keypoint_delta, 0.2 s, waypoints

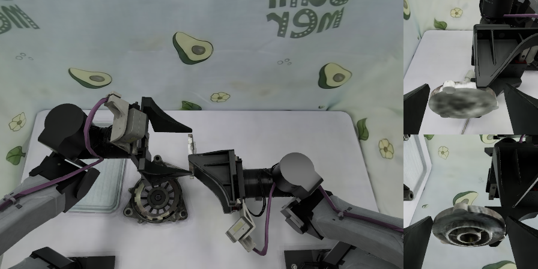R -12 530 147, -100 1 -4, -1 -100 1, 84. L -31 487 172, 100 -1 1, 1 -4 -100, 85. Camera 728, 0 92 38, 100 0 0

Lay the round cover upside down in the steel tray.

R500499499500489502500514502 L504501500503499503498500512
